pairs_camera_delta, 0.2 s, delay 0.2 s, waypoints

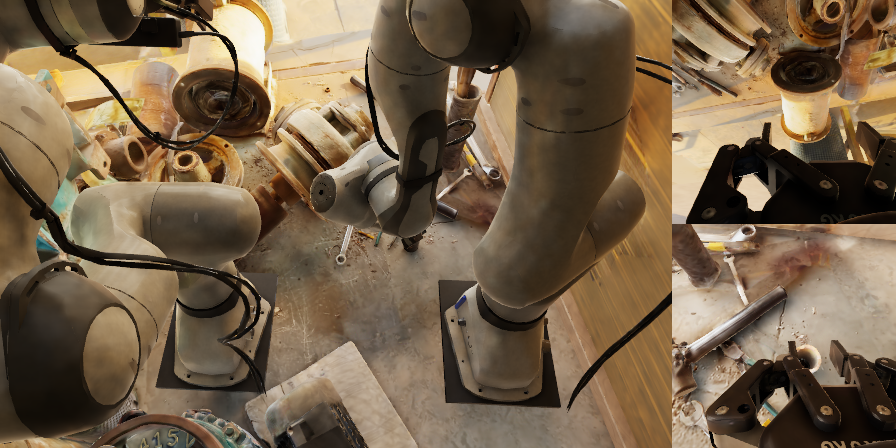R 183 1 1075, 61 16 78, 34 83 -44, 39. L -264 -332 789, 5 2 100, -100 -5 5, 88. Camera 1049, -3 -50 -86

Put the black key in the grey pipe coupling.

R: position x=+13 y=-4 z=-11 rotation rx=+0.5 ry=-8.8 rz=+5.3 grip=+25
